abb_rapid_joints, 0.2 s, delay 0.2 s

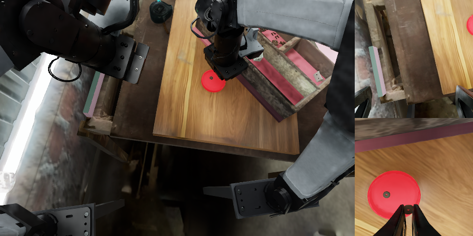R joints 18 113 77 -57 11 85, 335 -197 91, 0 -20 -98, -92 -38 8, 10. L joints -36 88 77 -53 -5 -8, 307 64 240, 40 -19 -89, -45 -89 -2, 91. Camera 54 2 598, 31 -10 -95, -13 -99 6
T_ROB_R: MoveAbsJ [17.7,112.7,76.5,-57.3,10.8,85.0], vmax, fine, tool0;
T_ROB_R: g_MoveTo 10.3;
T_ROB_L: MoveAbsJ [-36.0,88.1,76.8,-52.5,-4.9,-7.8], vmax, fine, tool0;
T_ROB_L: g_MoveTo 90.6;

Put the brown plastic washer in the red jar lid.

T_ROB_R: MoveAbsJ [18.2,113.2,73.1,-50.3,11.5,86.6], vmax, fine, tool0;
T_ROB_R: g_MoveTo 3.9;
